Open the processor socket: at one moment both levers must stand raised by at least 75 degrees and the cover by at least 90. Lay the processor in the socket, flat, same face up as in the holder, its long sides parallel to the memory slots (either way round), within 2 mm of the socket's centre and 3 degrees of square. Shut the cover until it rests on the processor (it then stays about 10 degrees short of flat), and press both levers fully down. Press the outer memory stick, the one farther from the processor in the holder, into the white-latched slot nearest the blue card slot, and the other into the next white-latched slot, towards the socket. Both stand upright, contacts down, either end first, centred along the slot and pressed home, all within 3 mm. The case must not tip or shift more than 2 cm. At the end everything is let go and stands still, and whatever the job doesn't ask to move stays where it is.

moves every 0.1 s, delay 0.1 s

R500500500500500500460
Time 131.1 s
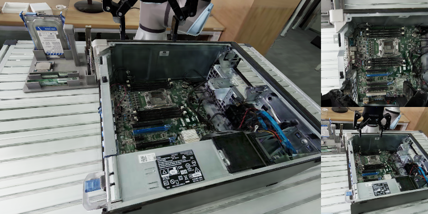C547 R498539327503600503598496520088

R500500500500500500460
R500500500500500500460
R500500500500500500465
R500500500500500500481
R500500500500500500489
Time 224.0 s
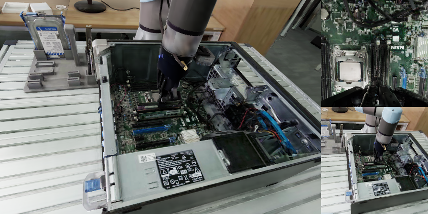C547 R512587332495600499526500403002

R501501496
R501501496
R500500498
R499501501
R499501502
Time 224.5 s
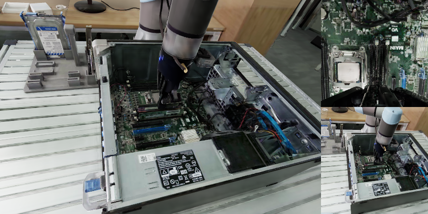C547 R512588331495600499526500403002

R500501503
R501501501
R502501500
R502502500500501499498
hold
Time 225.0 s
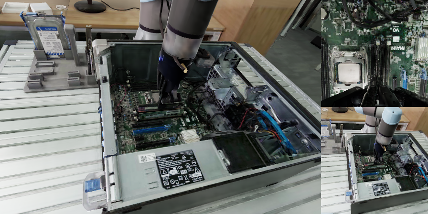C547 R512588332495600499525500403002

hold
R501501500501499498498
R501501499501498498498
R502501498501496498498
R501501499500499499498
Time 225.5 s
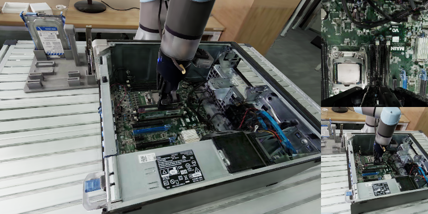C547 R512589331497600499526500403002

R501501501
R501501502500503498498
R500501503501503498498
R500501502501502498498
R500501501501499499498
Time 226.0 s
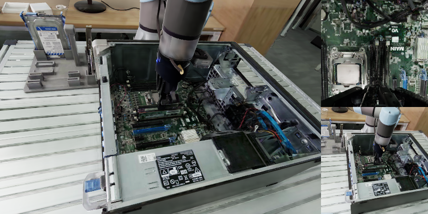C547 R512589331499600500525500403002

R500502501
R499502500
R499502500
R499502500
R500503500
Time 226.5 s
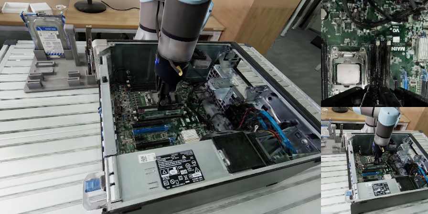C547 R512590332500600500526500403002

R500503500
R500503500
R500502500
R500502501
R500502501
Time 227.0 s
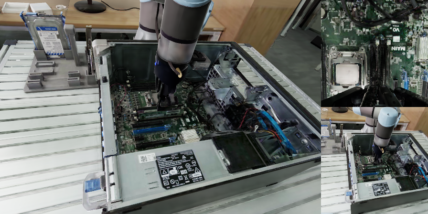C547 R512591331500600500526500403002

hold
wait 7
R500501501
R500500501
R500499501500501499514
hold
